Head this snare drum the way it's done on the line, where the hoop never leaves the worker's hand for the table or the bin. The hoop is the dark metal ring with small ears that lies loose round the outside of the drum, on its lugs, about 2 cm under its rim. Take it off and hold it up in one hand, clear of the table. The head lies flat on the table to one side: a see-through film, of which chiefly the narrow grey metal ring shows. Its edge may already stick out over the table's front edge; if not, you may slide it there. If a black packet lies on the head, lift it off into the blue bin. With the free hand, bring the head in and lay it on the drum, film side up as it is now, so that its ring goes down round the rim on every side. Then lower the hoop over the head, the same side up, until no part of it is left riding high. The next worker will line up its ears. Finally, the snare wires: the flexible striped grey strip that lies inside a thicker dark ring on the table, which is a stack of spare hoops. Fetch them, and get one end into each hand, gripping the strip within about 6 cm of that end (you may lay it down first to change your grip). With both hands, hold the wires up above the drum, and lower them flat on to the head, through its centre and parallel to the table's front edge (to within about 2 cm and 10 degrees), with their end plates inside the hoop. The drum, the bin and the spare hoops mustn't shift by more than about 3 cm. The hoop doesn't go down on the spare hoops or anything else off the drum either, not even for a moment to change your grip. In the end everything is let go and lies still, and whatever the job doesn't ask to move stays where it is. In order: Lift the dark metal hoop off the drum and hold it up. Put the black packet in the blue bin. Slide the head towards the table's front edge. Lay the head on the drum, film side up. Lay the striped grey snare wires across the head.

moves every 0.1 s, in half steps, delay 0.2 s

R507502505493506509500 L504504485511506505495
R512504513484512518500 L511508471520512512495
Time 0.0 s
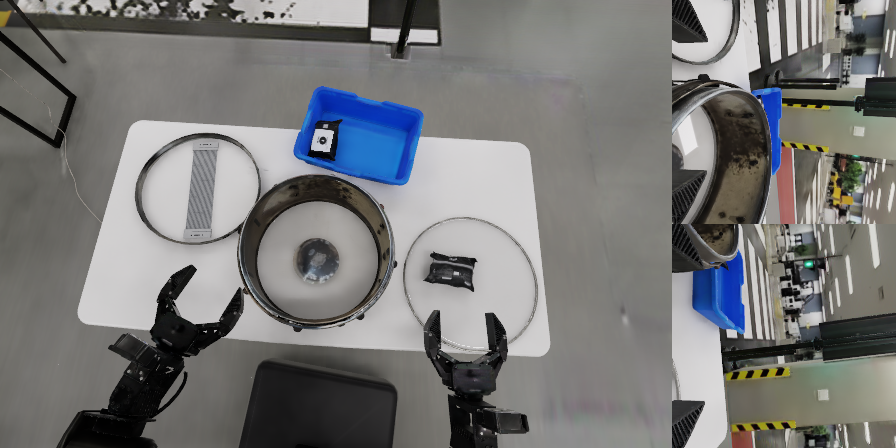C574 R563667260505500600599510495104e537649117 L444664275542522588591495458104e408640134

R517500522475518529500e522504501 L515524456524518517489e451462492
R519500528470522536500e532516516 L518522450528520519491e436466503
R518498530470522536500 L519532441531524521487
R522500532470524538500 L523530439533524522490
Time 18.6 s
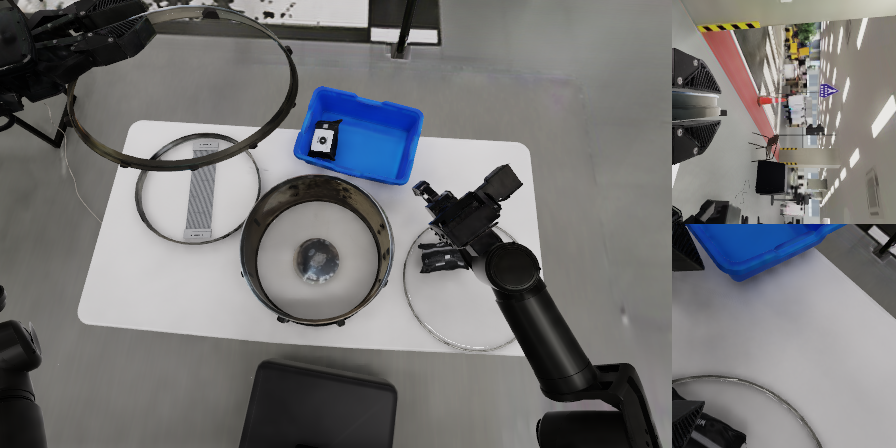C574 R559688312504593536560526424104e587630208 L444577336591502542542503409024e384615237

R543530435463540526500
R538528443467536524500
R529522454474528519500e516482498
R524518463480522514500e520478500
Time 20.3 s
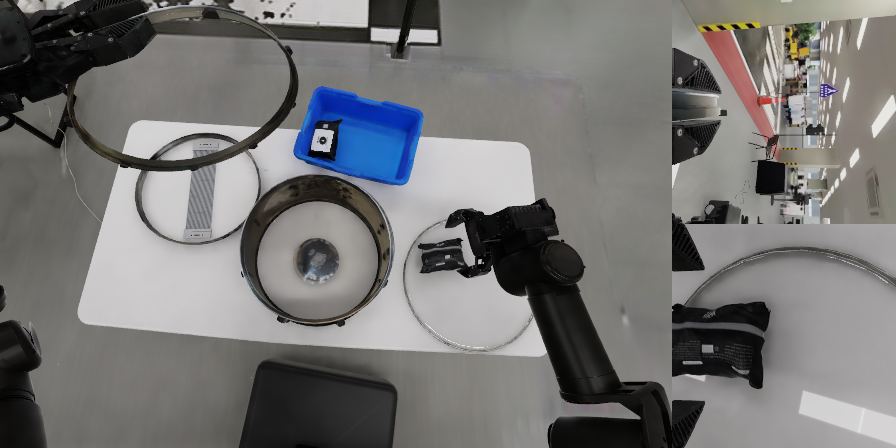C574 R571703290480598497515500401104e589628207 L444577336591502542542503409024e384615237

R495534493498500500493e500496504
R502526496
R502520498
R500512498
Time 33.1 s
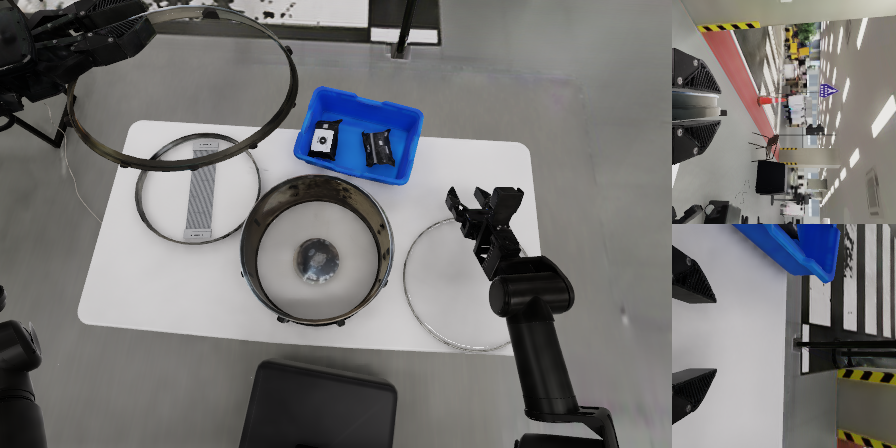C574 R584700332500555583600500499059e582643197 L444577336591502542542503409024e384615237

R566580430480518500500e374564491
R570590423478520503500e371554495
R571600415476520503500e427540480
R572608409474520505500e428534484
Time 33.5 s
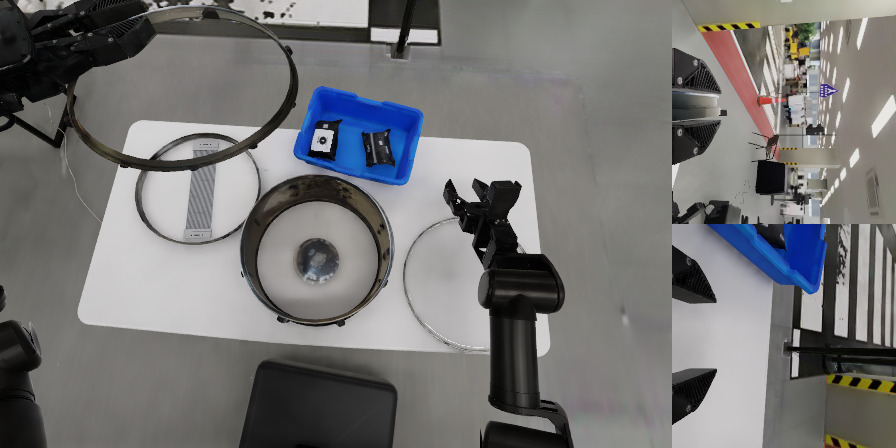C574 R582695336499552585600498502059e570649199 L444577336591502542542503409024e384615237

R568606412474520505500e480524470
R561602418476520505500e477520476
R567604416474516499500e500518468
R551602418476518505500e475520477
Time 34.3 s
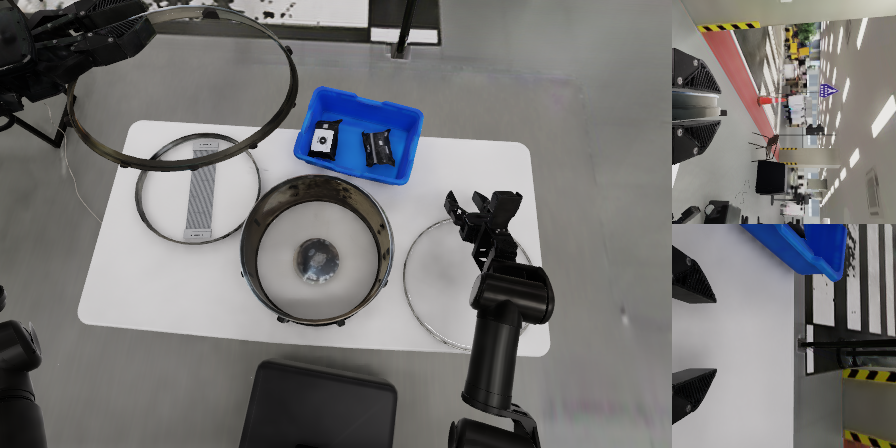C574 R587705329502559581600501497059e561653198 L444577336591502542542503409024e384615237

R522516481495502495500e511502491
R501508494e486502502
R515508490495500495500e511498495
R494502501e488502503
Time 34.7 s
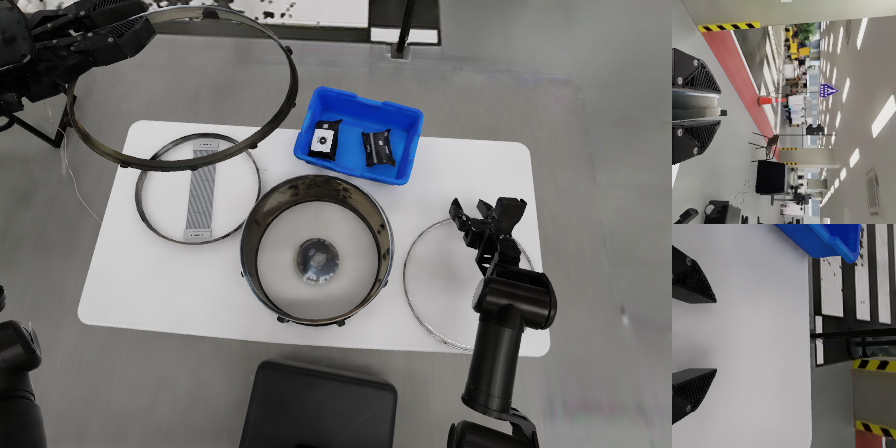C574 R590708326505561579600501494059e560654197 L444577336591502542542503409024e384615237

R511502495e511498495
R492500503e486502504
R509504495e511500495
R490500503e488502503
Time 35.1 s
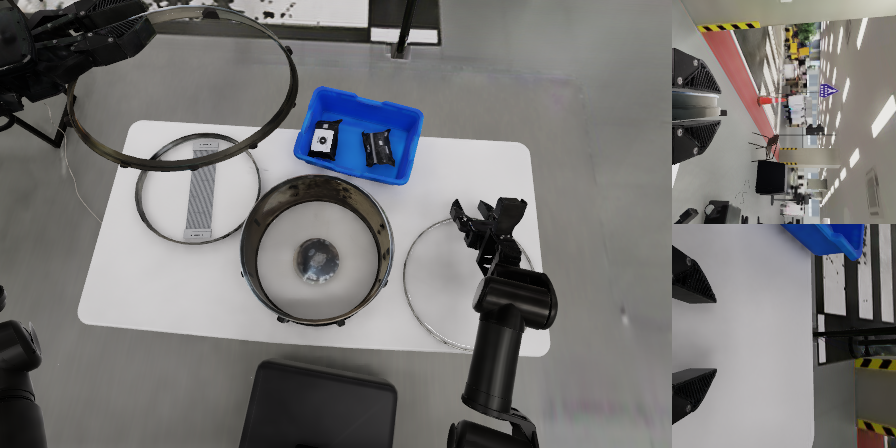C574 R591708325505561579600500493059e560654197 L444577336591502542542503409024e384615237

R510502497e513500494
R490500503e486502504
R509502495e511500495
R490500501e488502501
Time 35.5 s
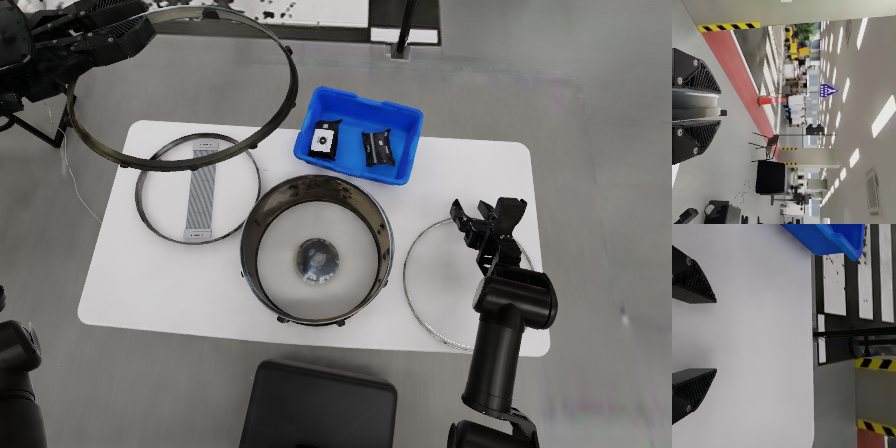C574 R591708325505561579600500493059e560654197 L444577336591502542542503409024e384615237

R510502497e513500494
R490500503e486502504
R508502497e511500495
R490500503e488502501
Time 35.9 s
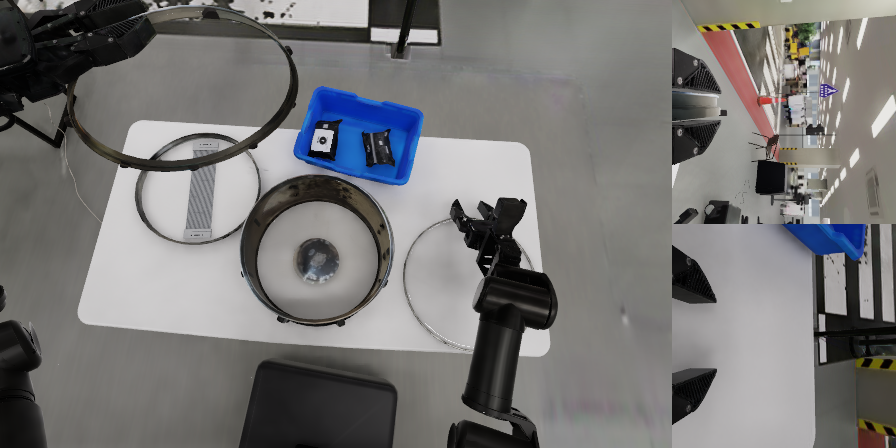C574 R591708325505562579600500493059e560654197 L444577336591502542542503409024e384615237

R509502495e511500495
R492500501e486502502
R508502497e511500495
R490500503e488502503
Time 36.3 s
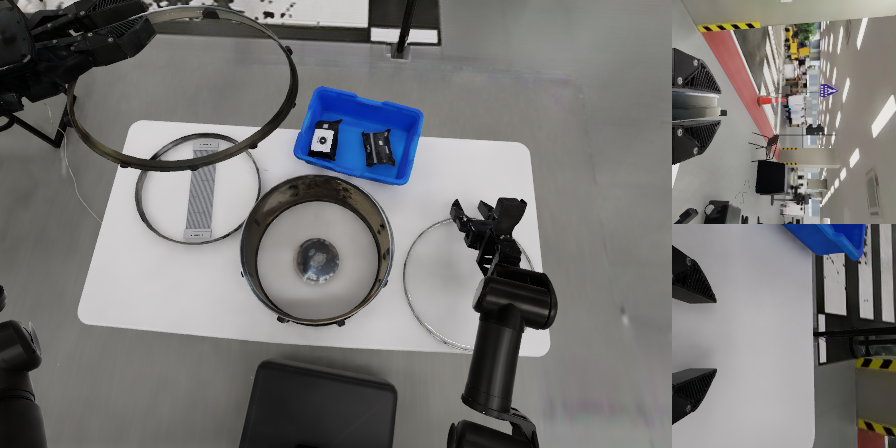C574 R591708325505562579600500493059e560654197 L444577336591502542542503409024e384615237

R508502497e511500495
R492500503e488502501
R509502495e511500495
R492500501e486502502
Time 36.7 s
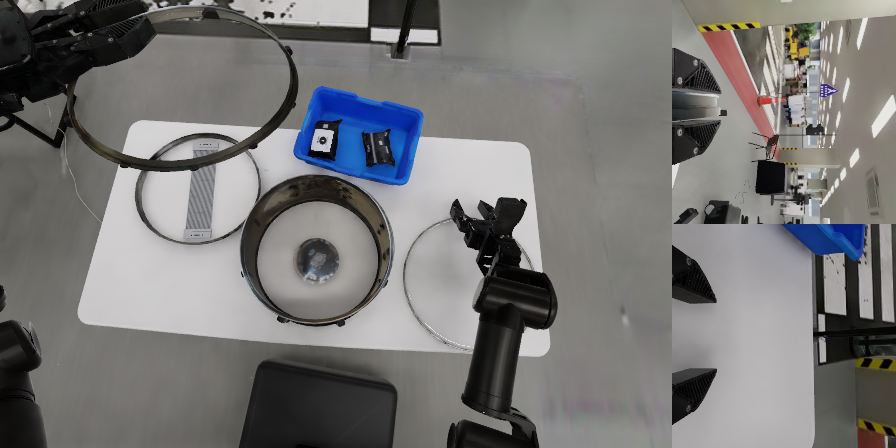C574 R591708325505562579600500493059e560654197 L444577336591502542542503409024e384615237

R508502497e511500495
R490500503e488502503
R510502497e513500494
R492500503e488502501
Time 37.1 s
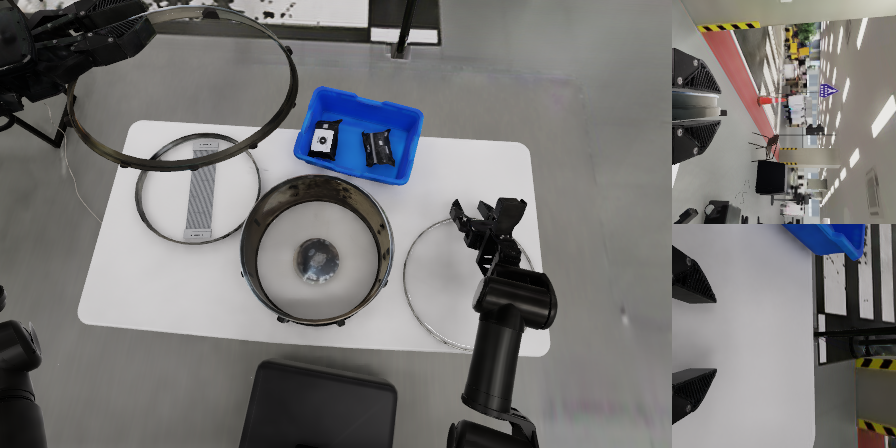C574 R591708325505562579600500493059e560654197 L444577336591502542542503409024e384615237

R507502495e511500495
R490500503e486502502
R508502497e511500495
R492498503e488502501
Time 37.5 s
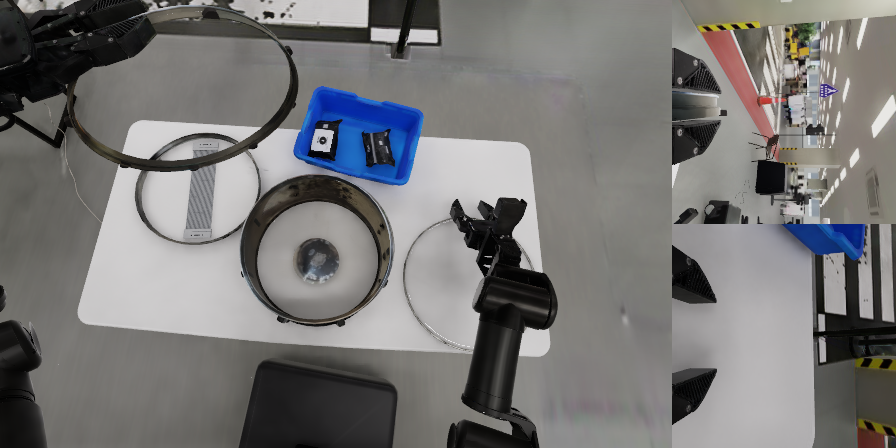C574 R591708325505562579600500493059e560654197 L444577336591502542542503409024e384615237

R507500495e511500493
R490500501e486502502
R508502497e511500495
R492500503e488502503
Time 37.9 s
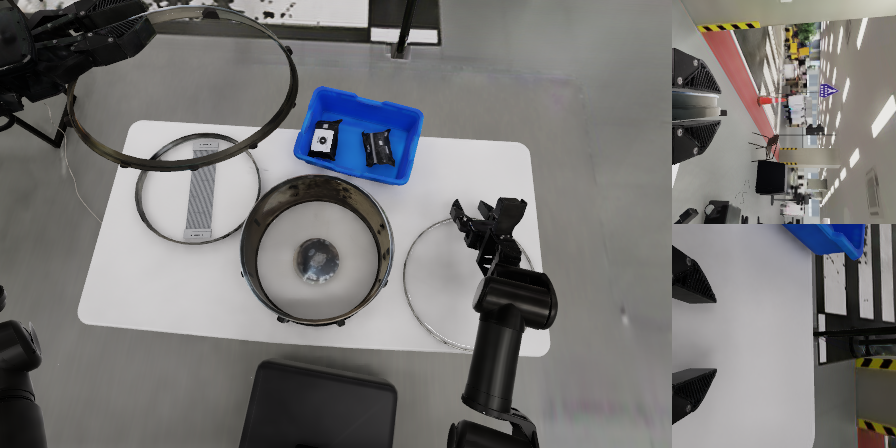C574 R591708325505562579600500493059e560654197 L444577336591502542542503409024e384615237

R510502497
R490500503
R504498500
hold
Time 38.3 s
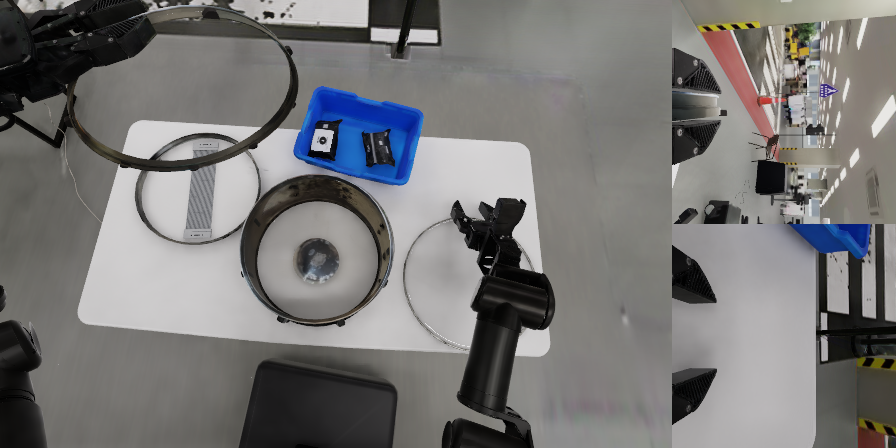C574 R590709325505562579600500494059e559654198 L444577336591502542542503409024e384615237

hold
hold
hold
hold
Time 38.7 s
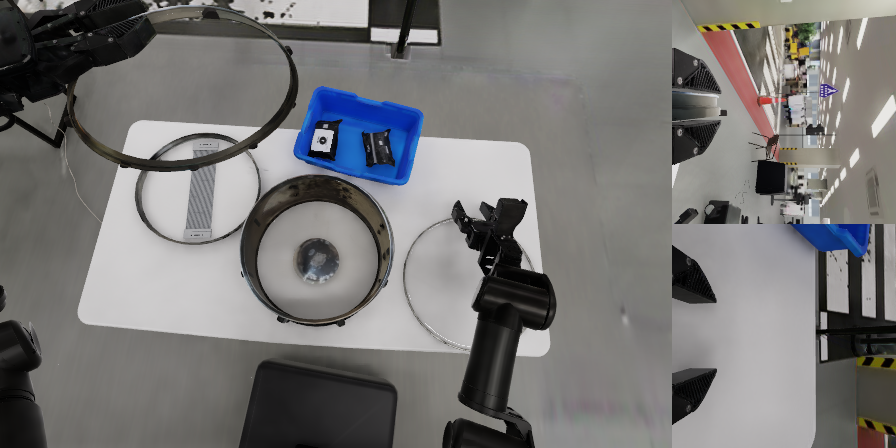C574 R591709325505562578600500493059e559654198 L444577336591502542542503409024e384615237

hold
hold
R500506500
R500512500
R500514498
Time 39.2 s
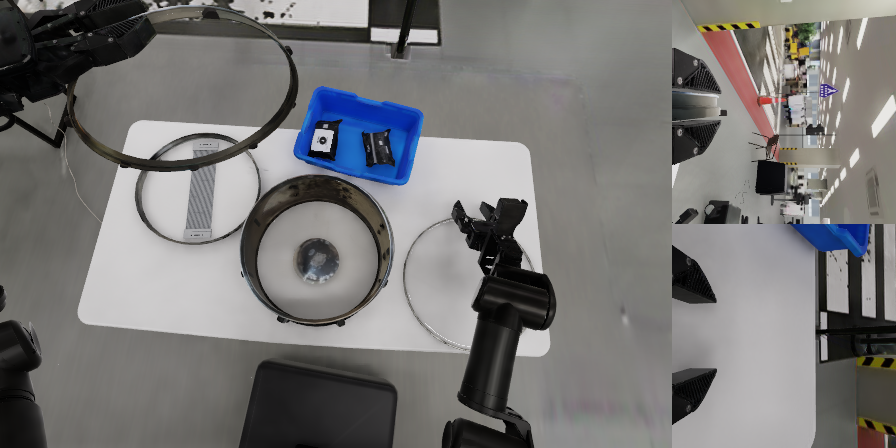C574 R591709325505562579600500493059e559654198 L444577336591502542542503409024e384615237

R500514498e523498491
R500516500e529496491
R504518496
R496518496
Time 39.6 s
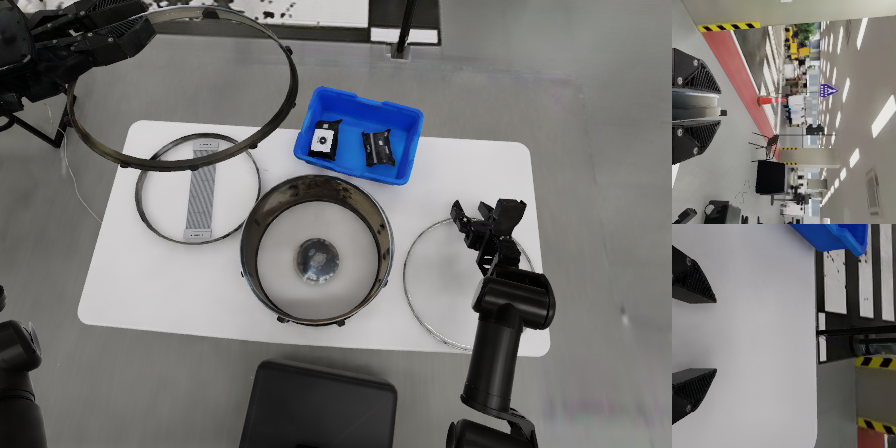C574 R591710325505561579600501493059e560654197 L444577336591502542542503409024e384615237

R498514498
R500514498
R500512500e522496495
R498510500e526494495
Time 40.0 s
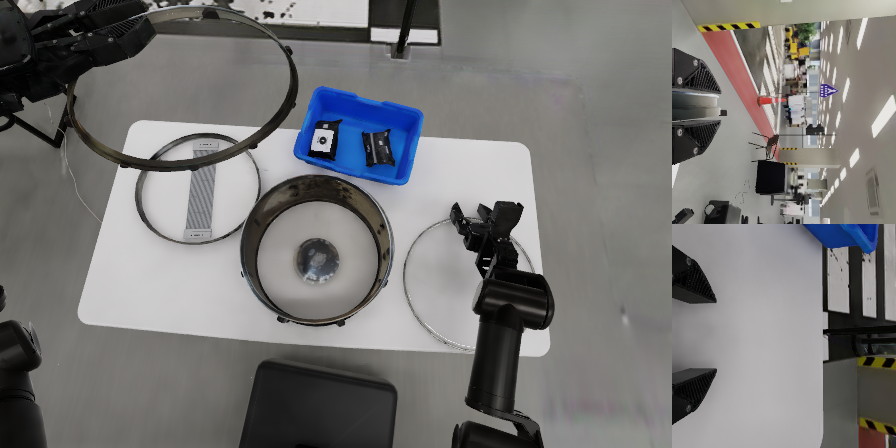C574 R591713325505562579600500493059e563653197 L444577336591502542542503409024e384615237

R502512498
R496512498
R498514496
R500500500500500500500
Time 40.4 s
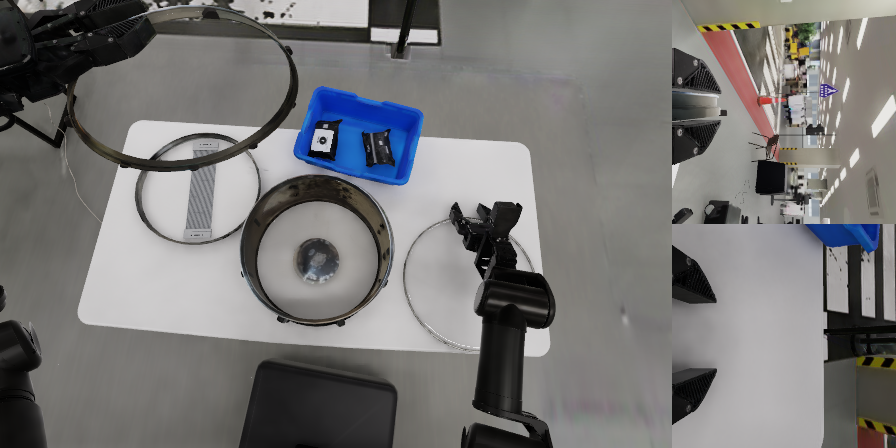C574 R591714326505561579600500493059e565652197 L444577336591502542542503409024e384615237

hold
hold
hold
hold
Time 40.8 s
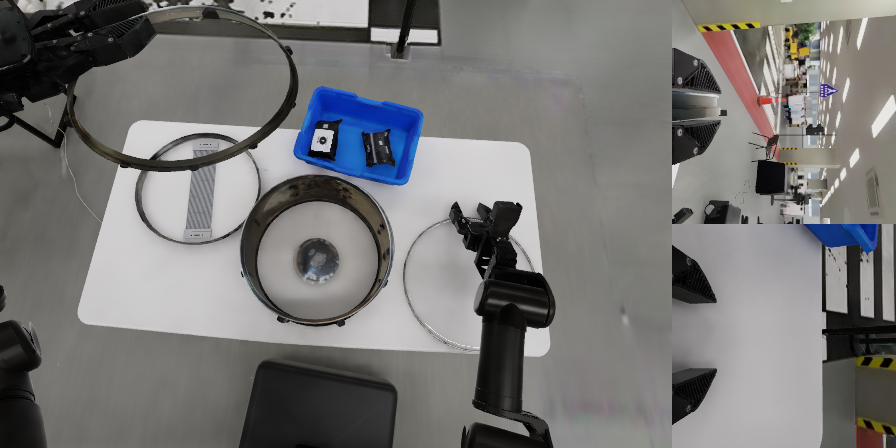C574 R591714326505561579600500493059e565652196 L444577336591502542542503409024e384615237

R498502486
R499498472
R499500458
R500498452
R500502448e520514443
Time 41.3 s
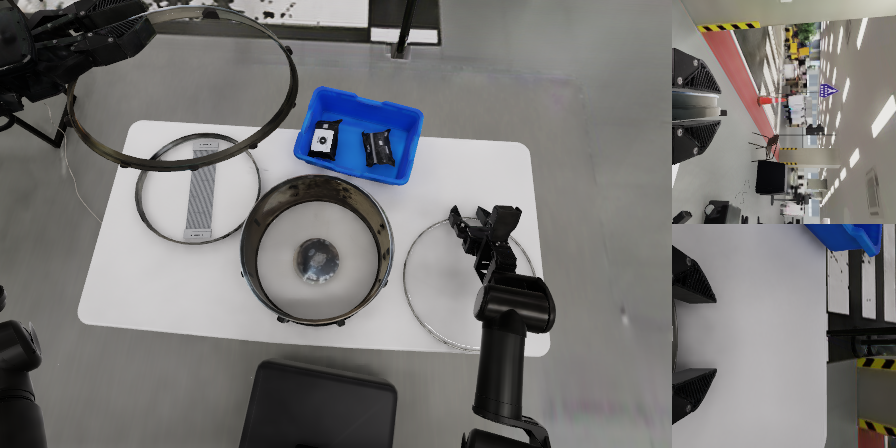C574 R590713322505561579600500494059e566654193 L444577336591502542542503409024e384615237

R500506446e522510443
R498510446
R494512450
R499514460
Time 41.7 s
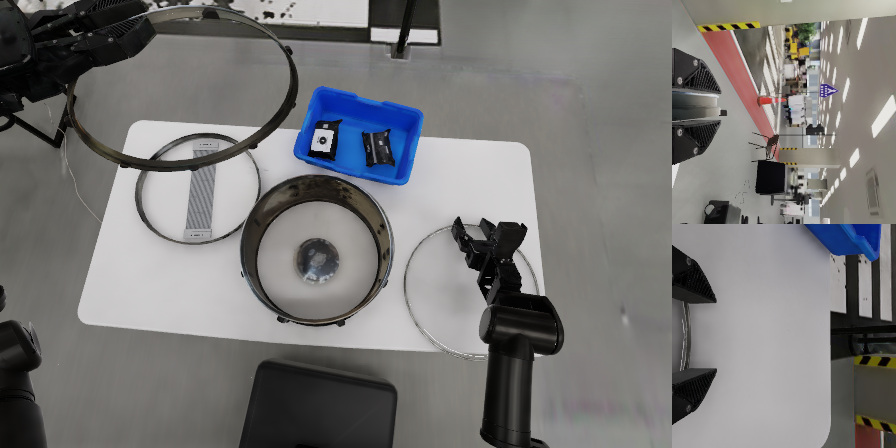C574 R590712314505560580600500493059e568657182 L444577336591502542542503409024e384615237

R500516470
R502516480
R502516486e509498495
R501516488494500501500e510496497
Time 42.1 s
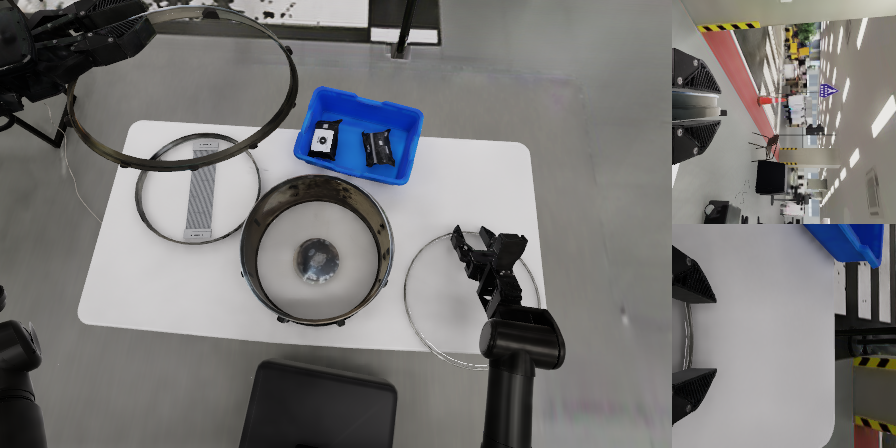C574 R589711308505559580600500494059e568658177 L444577336591502542542503409024e384615237

R501516488494500499500
R501516490
R501516490
R499516490
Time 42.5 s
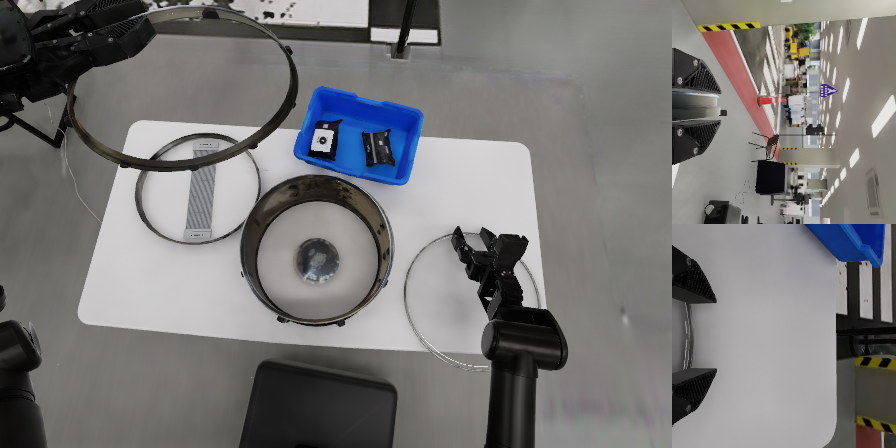C574 R590711308505560580600500494059e570658176 L444577336591502542542503409024e384615237

R499516492
R500492496
R500468500
R503446488501502508500
R505432475508506515500
R510452432511510527494
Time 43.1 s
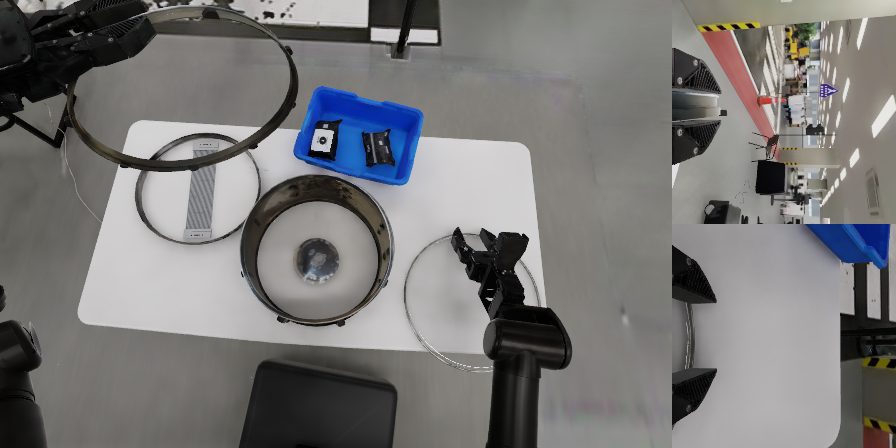C574 R589708307504562578600501494059e570658175 L444577336591502542542503409024e384615237

R505470401512510537494
R512484378513512539491
R512480380515514539494e470500383
R512482378513514541491e468490385
